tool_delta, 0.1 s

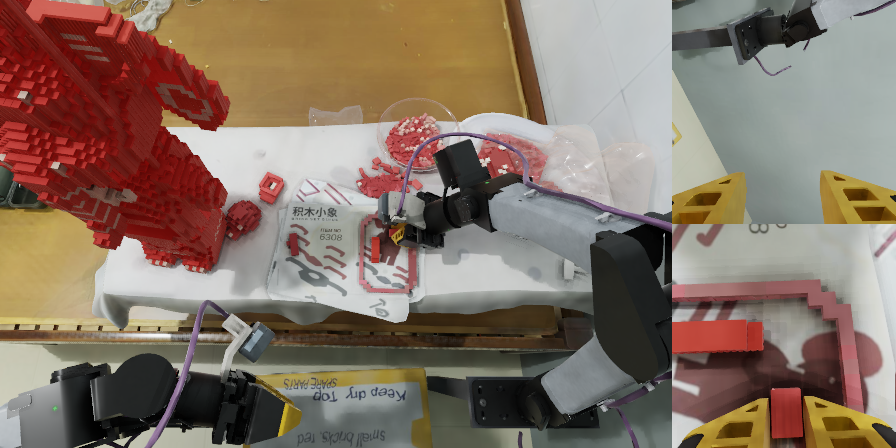R 120 727 237, -60 80 0, 4 3 100, 13. L -57 550 -56, 93 32 -15, 30 -94 -14, 35. Camera 747, 0 94 33, 100 0 0

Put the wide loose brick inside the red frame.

R504502498498506499487 L500500500500500500501
